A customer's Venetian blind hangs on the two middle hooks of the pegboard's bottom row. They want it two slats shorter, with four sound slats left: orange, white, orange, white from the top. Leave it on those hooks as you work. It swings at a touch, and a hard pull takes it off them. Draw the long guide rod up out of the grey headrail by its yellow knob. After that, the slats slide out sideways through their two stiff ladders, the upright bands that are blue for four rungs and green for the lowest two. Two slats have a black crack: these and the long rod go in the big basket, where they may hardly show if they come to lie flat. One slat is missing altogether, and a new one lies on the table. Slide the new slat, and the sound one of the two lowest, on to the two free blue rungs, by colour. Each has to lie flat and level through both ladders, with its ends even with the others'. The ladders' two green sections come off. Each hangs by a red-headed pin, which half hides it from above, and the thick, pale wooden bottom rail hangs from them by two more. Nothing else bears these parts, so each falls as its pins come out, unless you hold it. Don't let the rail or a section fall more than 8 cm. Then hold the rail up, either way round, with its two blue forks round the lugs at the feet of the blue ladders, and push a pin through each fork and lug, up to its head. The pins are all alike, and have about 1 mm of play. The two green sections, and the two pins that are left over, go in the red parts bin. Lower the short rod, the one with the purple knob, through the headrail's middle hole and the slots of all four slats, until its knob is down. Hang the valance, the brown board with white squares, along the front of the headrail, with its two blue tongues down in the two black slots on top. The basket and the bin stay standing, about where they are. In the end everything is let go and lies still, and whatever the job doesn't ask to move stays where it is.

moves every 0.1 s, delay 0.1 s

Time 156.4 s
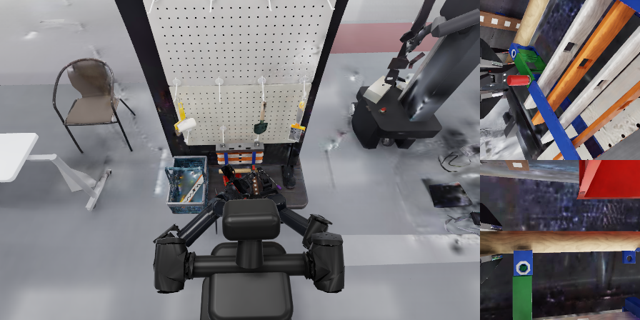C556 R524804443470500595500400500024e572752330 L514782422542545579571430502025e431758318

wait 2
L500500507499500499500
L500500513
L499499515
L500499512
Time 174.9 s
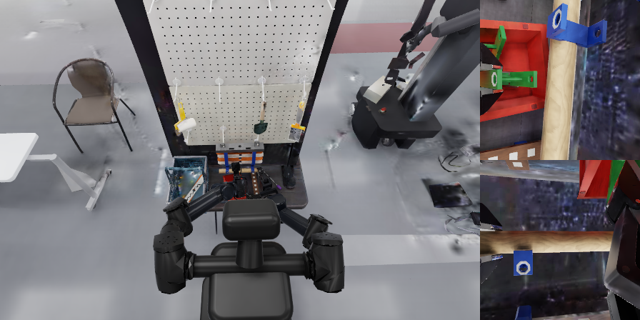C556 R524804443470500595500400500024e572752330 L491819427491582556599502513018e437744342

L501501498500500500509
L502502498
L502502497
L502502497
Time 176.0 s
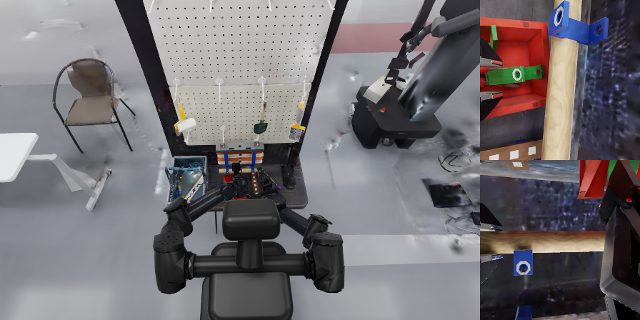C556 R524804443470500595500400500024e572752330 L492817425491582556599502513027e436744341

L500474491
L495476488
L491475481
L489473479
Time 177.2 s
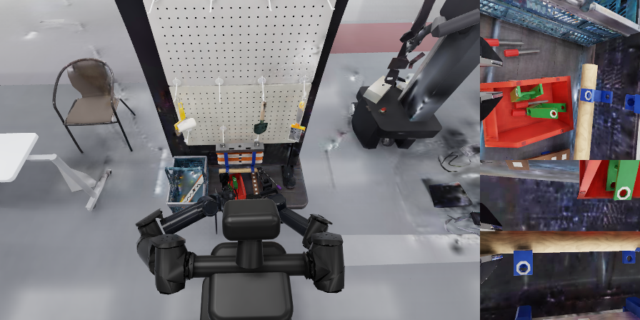C556 R524804443470500595500400500024e572752330 L476805401489579561599501516027e411746324

L484514479504495501500
Re502497504 L483517479508493501500
Re502497505 L481526470507492502500
R499498501 L488519478503495501500e500511474
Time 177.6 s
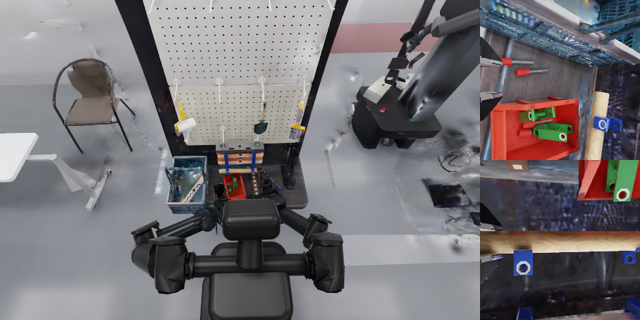C556 R524805443469501595500400501024e573752330 L469810394482571568597500525027e408749316

R501493501 L491520493501497501500e504509484
R502490500 L490519507503497500500
R502490500 L491520507502498500500
R501493499 L492516506501498500500
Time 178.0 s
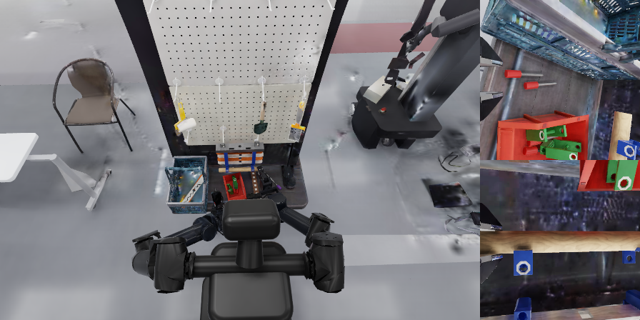C556 R524801443469500595500400500024e575751330 L466818393479570569596500529027e409752311

R501494499 L494512505
R501498498 L497508503501499501500
R501498498 L498505505
R501498498 L499505505
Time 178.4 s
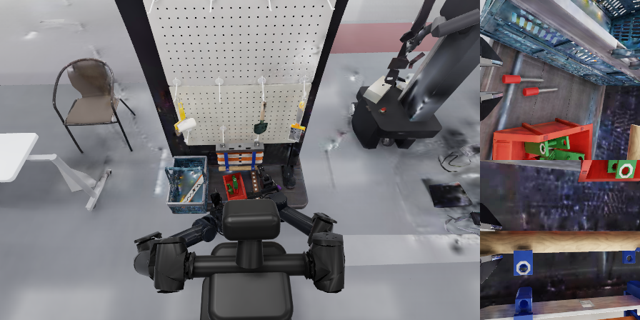C556 R524798443469500595500400500024e578751330 L464822394478569569595501530027e411753310

R502496499 L498505506
R501497499 L498504507
R501497499498500500490 L498504508
R501498498 L498503508
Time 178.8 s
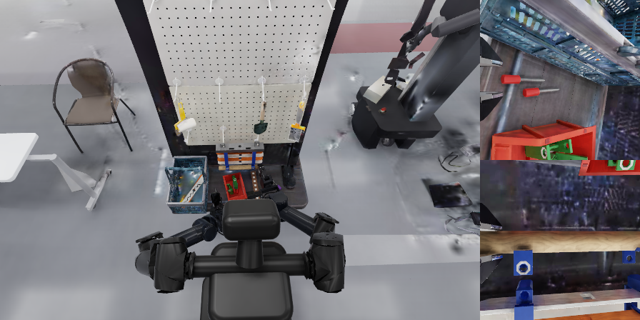C556 R524796444469501595500400501024e580750330 L464824396478569569596501530027e412753311

R501499498 L499501506
R500502498 L499499503
R500503498 L500499502
R500503498 L500499502
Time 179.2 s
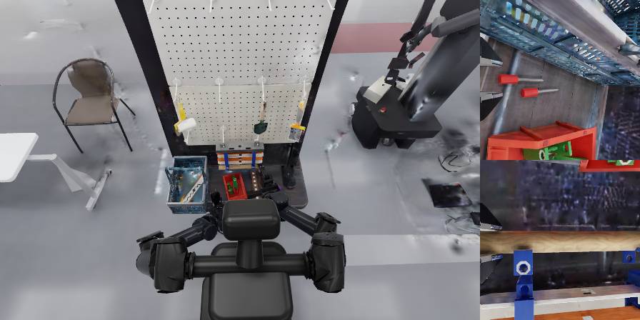C556 R525795444469501595500400501024e581750330 L463825397478569569595501530027e412754311

R500503499 L500499502
R500503499 L499499502
L499499502
hold
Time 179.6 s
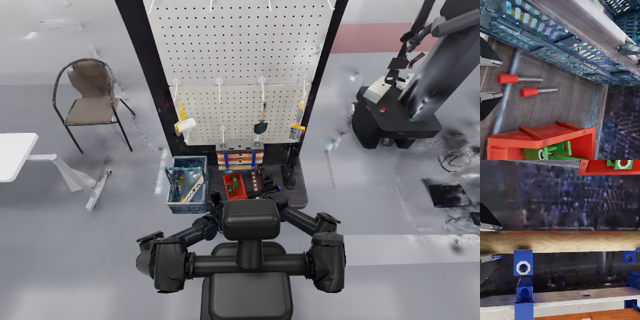C556 R524796443469502595500400502024e581750329 L464825397478569569595501530027e412754311

hold
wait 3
R500495499
R500491499501499500490
R499489499
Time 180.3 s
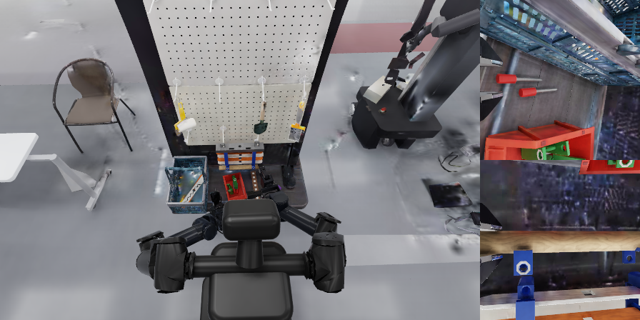C556 R525794443469501595500400501024e582750329 L463824397478569569595501530027e412754312

R499490499
R499489499
R499488500
R499493500
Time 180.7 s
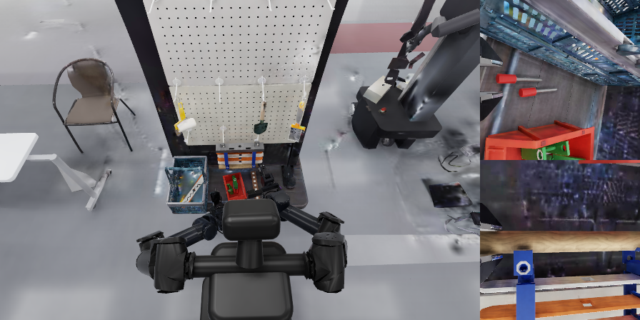C556 R525791443469501595500400501024e584749329 L463824397478569569595501530027e412754312

R499497500
hold
hold
R499498500 L498506506
R498498500 L497511511499501499500
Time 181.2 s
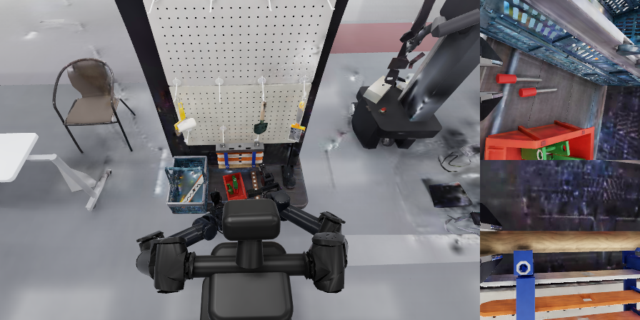C556 R525790443469501595500400501024e585749329 L463825398478569569595501530027e413754312

R499498500 L497511511
L497508509
L499506505500501500500
L500505505
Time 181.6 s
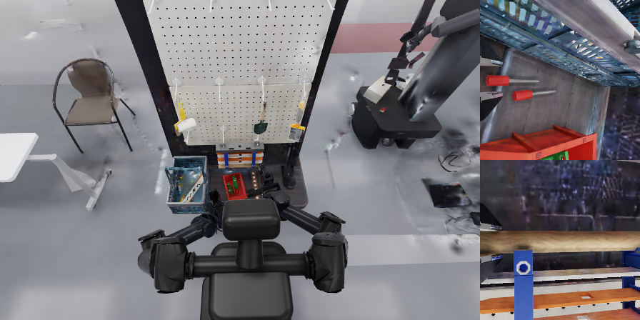C556 R524789443468501595500400501024e585749329 L461829402479569569596500529027e414754313

L500505505
L500505505499501500500
L500505504
L499505505
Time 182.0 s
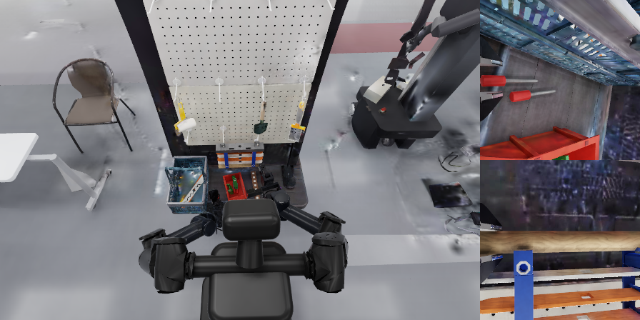C556 R524789443468501595500400501024e585749329 L461831404480570569596500528027e415754314

L500504503
L501502502500501500472
L502500501500501500472
L502500500500500500483
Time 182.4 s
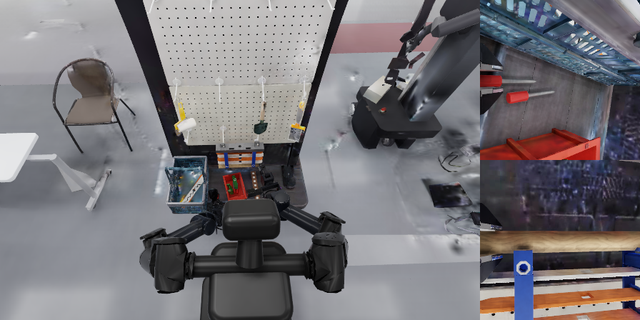C556 R524789443469501595500400501024e585749329 L460832405480570569596500527012e415754315

L501500499500500500488
L501500499500500500488
L501500499500500500488
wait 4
L501484500500501496490
L502468500501502493490
L499452502503501490490
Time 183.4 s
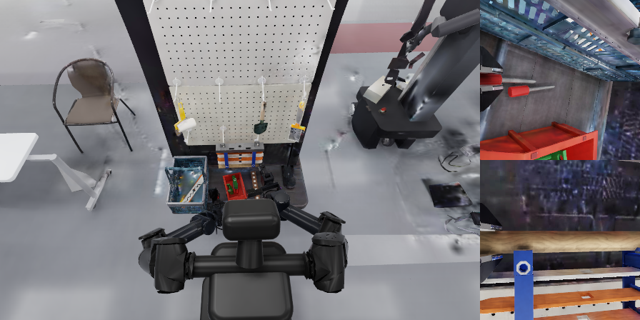C556 R524789443469501595500400501024e585749329 L462826404485571569596495526012e411752314

L499446501503502489490
L500443501503502488490
L499442502503502488490e474483489
L502442502504502488490e478485490
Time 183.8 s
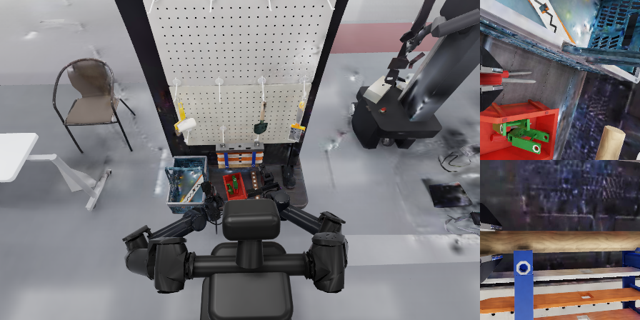C556 R524789443469501595500400501024e585749329 L464804404499569572595477523012e401745312

L503443502504502487490
L516449504504503485490
L525452508504503484490
L533469509503503486490
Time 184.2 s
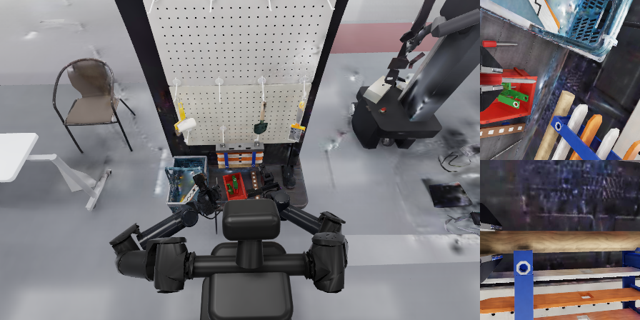C556 R524789443469501595500400501024e585749329 L470784405516564575589457518012e396742310

L534480511504502488490
L536489510503502489490e522519504
L522494506501501493490e515513502
L522497505501500493490
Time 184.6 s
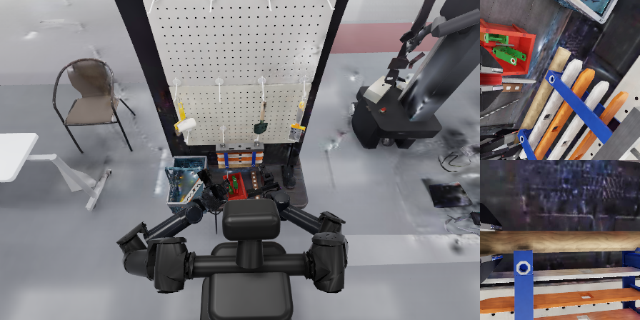C556 R524789443469501595500400501024e585749329 L483778410527557577581443514012e403747312

L529498508502501492490
L538498508502502490490
L523498506501501494490
L523498506501501494490
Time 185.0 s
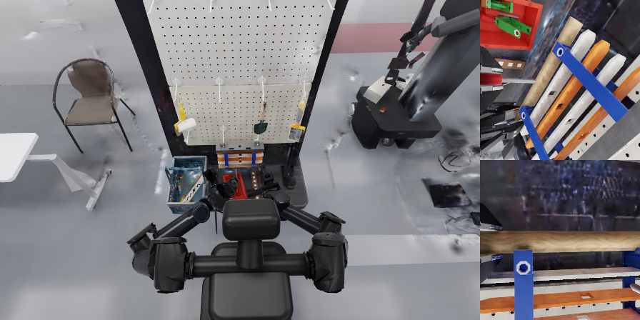C556 R524789443469501595500400501024e585749329 L493777412534553578576435511012e409751314

L530498509502502492490
L535498508502502491490
L523498506501501494490
L518502504500501497490
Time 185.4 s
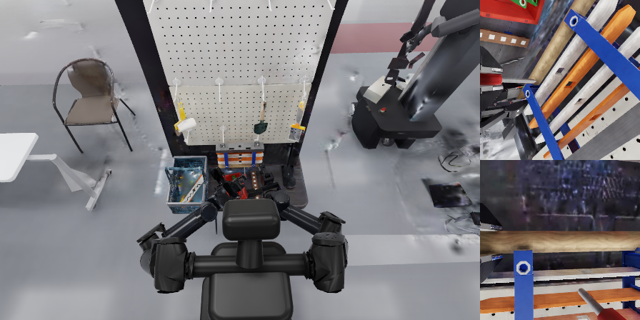C556 R524789443469501595500400501024e585749329 L504777414540548578569428508012e416754316

L517506504
L517507502501500499490e518508499
L514505502e515507498
L510506501500500498490
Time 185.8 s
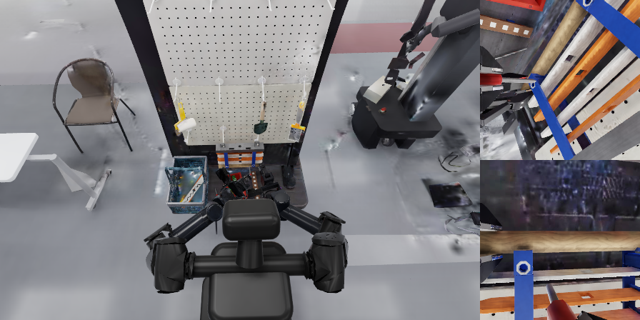C556 R524789443469501595500400501024e585749329 L510779416541546579568427507012e422756317

L508504501
L507504501
L507504501
L507503501
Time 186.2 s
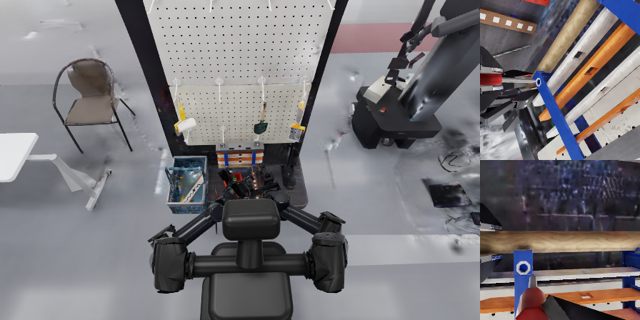C556 R524789443469501595500400501024e585749329 L513781416542546578567426507012e425757317

L507502502
L505501501
hold
hold
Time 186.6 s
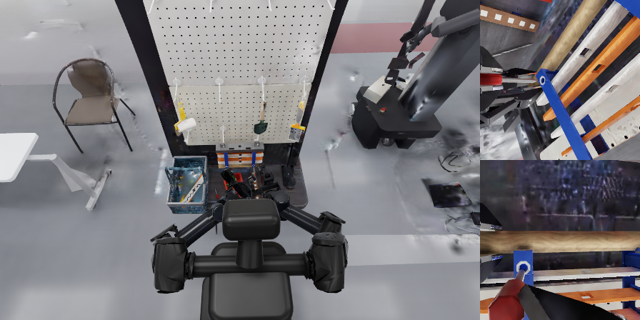C556 R524789443469501595500400501024e585749329 L515781416542546578567426507012e427758317

hold
L499499504499500498508
L499499507497500497500
L498499507498499498500
L499498507
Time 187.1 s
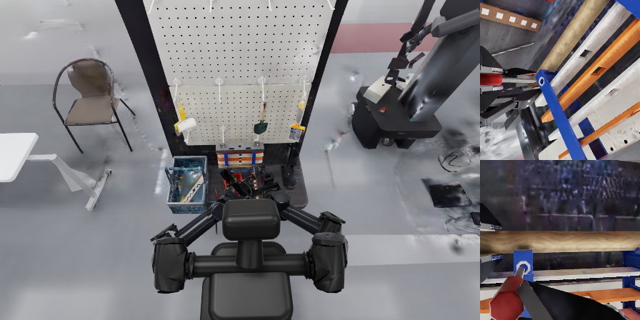C556 R524789443469501595500400501024e585749329 L514781418543547577565425510013e427757318

L500500507
L499499509
L499499509
L499499508
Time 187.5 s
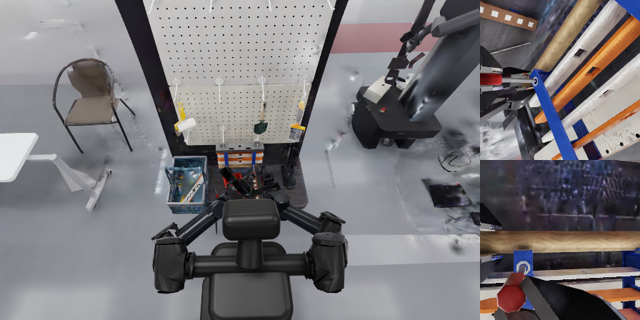C556 R524789443469501595500400501024e585749329 L514781420543547578565425510013e428757319

L499499508
L499499509
L499499509
L499499508
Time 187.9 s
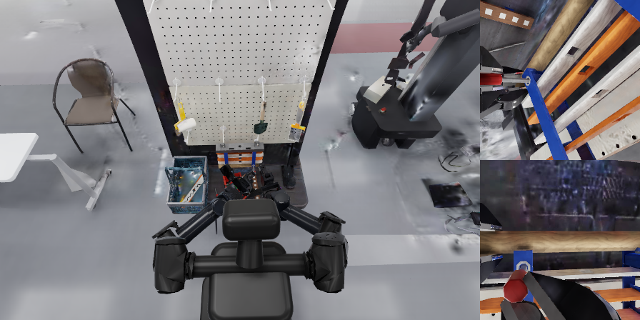C556 R524789443469501595500400501024e585749329 L514781423543547578565425510013e429756321

L499499508
L499499509
L499499509
L499499509
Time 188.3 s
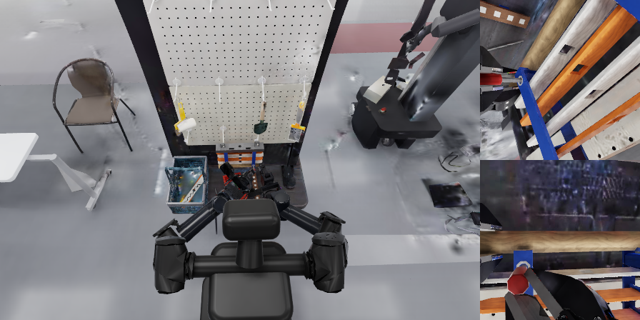C556 R524789443469501595500400501024e585749329 L514781426543547578565425510013e429756323

L499499509e499495509
L499499509e499494510
L499500509
L499500509
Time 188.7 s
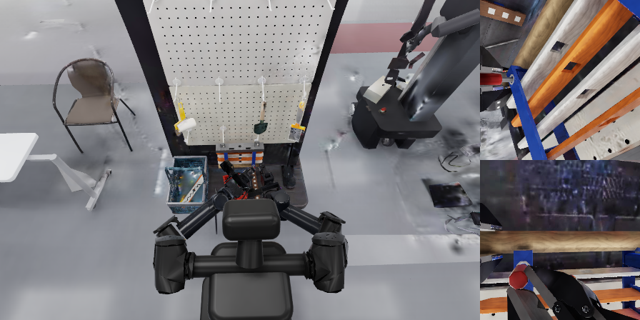C556 R524789443468501595500400501024e585749329 L514781429543546578565424510013e430754326

L499500508
L499500508
L499499506
L499499503
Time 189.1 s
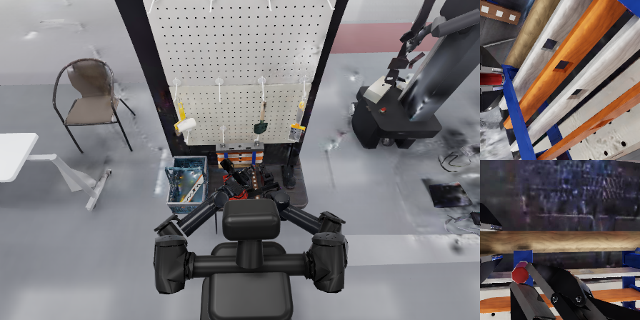C556 R524789443469501595500400501024e585749329 L514782432543547578565425509013e430753327

L499499502
hold
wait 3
L499500501499500500514
L499500501499500500513
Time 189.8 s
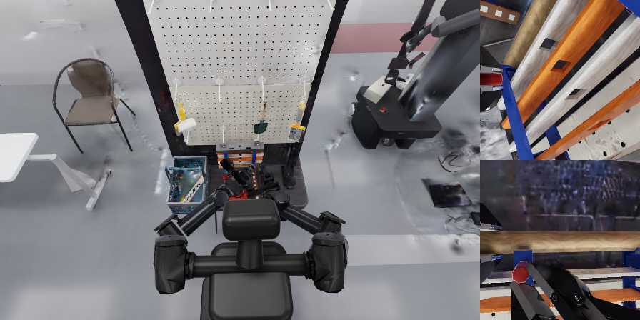C556 R525789443469501595500400501024e585749329 L514781432543547577565424510016e431753328

L500500500500500500510
L501502498
L501502498
L501501498
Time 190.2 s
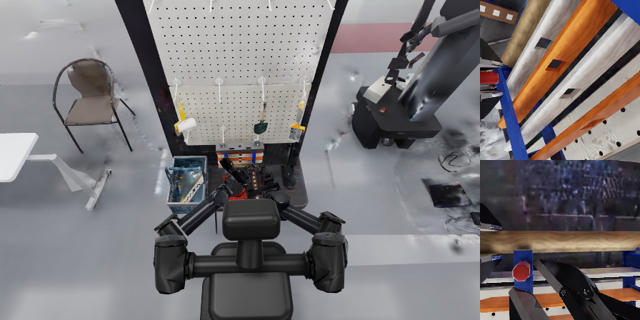C556 R525789443469501595500400501024e585749329 L514781432543547577565424510025e430754327

hold
L499499484
L497497470
L497500476
L486501481500501506500
L475499480500500511500
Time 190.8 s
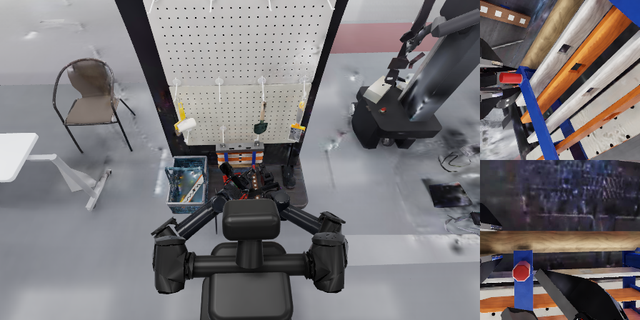C556 R525789443469501595500400501024e585749329 L512780423542548577567426510025e425754323

L478498483500500509500
L475499489500501512500
L467500494501502516500
L473497500502501512500
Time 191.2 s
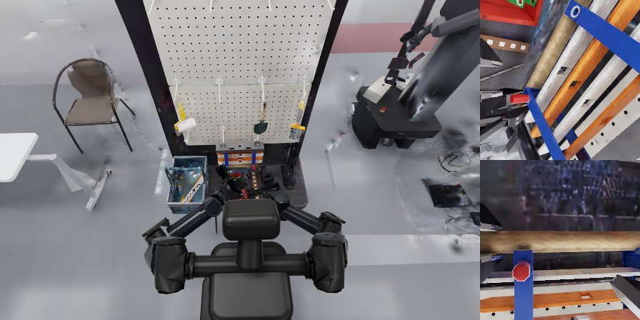C556 R525789443469501595500400501024e585749329 L501780417533555576579440509025e417752321

L474500498501500512500
L470505493500500515500
L475504496500500512500
L478509494499498511500
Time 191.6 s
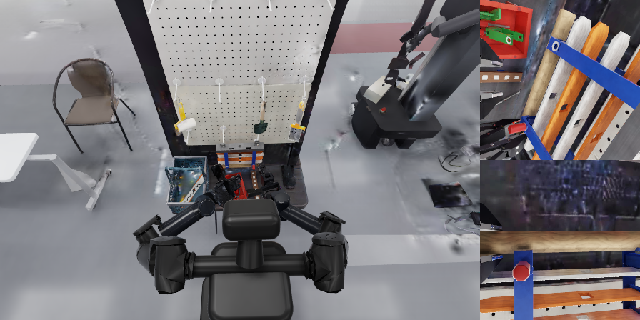C556 R525789443469501595500400501024e585749329 L491782416523560576588454509025e411749320

L477516489499497513500e495501491
L479518488499498512500e496502490
L482523486498497509500
L482526485498495509500
